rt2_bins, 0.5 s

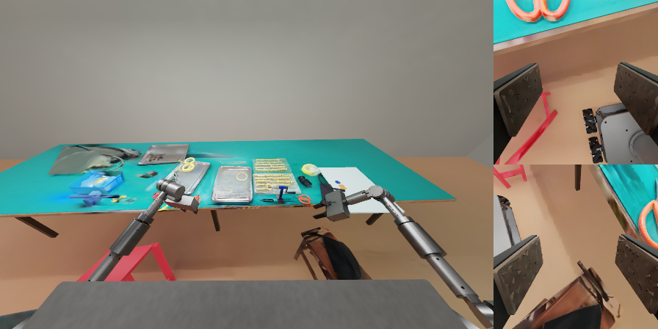R 540 -399 69, 22 53 -82, 93 -37 1, 60. L 553 319 68, 26 -5 -96, -20 -98 0, 60. Base. Camera 80 -1 760, 79 0 -61, 0 -100 0

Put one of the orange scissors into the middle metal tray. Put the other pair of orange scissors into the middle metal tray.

0 128 128 128 128 128 128 58 128 128 128 128 128 128 58 148 131 128
